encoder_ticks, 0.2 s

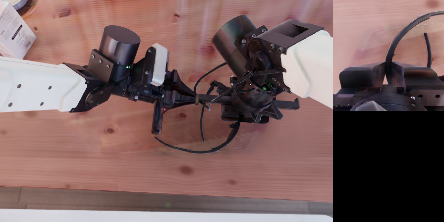R joints 31 97 63 -52 -1 35, 253 -147 74, -1 0 -100, 7 100 0, 8. L joints -36 119 58 22 52 33, 288 -73 76, -9 -93 -35, 100 -8 -4, 0. Camera 72 -15 624, 33 0 -94, 1 -100 0
2396,3156,2760,1454,2037,2445,8,1640,3405,2709,2296,2642,2424,0

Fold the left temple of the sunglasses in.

2396,3156,2760,1454,2037,2445,2,1616,3404,2702,2330,2611,2387,0
